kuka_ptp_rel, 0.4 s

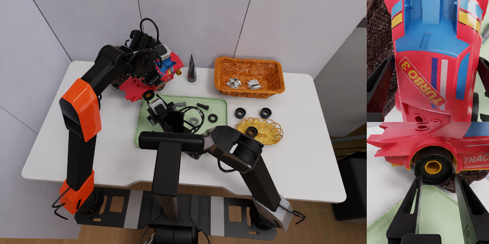R joints 59 126 -60 -63 -25 -12, 346 111 141, 82 57 -5, 57 -80 20, 35. L joints -30 120 -130 57 6 26, 436 108 191, 57 -23 -79, -70 -64 -32, 90. Camera -109 -34 799, 49 3 -87, 8 -100 1

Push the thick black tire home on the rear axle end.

R: PTP_REL {A1 -0.44, A2 0.60, A3 -1.63, A4 1.12, A5 0.45, A6 -0.01}
R: GRIP(33.7)
L: GRIP(49.9)
